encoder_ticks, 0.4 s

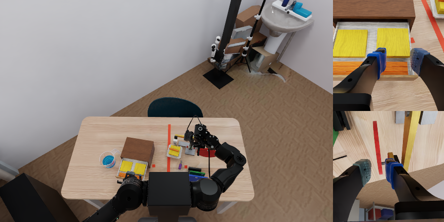R joints 76 47 -77 90 64 37 -87, 317 -182 231, 10 -22 -97, 97 -19 14, 21. L joints 50 -49 14 115 -37 18 -16, 164 179 153, 84 -16 -52, -18 -98 0, 33. Camera -180 -2 1279, 57 1 -82, 1 -100 -1
2913,2584,1177,3076,2777,2466,1059,21,2613,1493,2203,3351,1631,2251,1870,33

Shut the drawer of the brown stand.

2913,2584,1177,3076,2777,2466,1059,22,2728,1467,2131,3266,1576,2177,1742,32
